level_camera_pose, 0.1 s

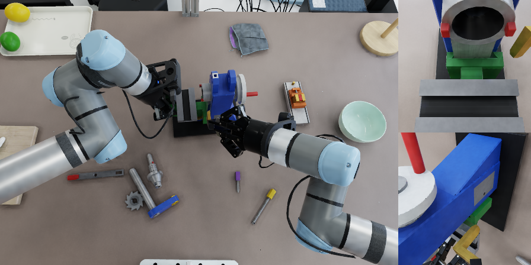R 48 612 245, -70 56 45, 3 64 -76, 14. L -68 686 326, 39 92 3, 8 0 -100, 27. Camera 774, 1 94 34, 100 -1 0
R512653311430556545503564424014 L483671332539592503508500400027

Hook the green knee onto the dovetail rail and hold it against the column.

R512653311430556545503564424000 L483672331539592503509500400000
